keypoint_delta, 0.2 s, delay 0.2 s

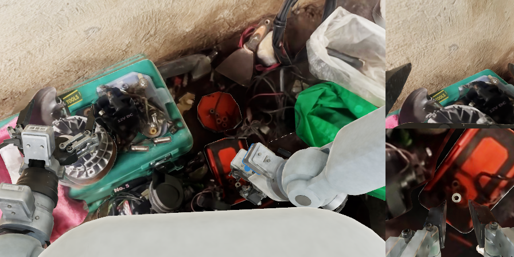R 108 1129 256, -29 94 18, 53 0 85, 27. L -220 836 332, 9 28 96, 100 -2 -9, 101. Camera 1207, 0 95 32, 100 0 0

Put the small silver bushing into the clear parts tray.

R495512502503501504498501496
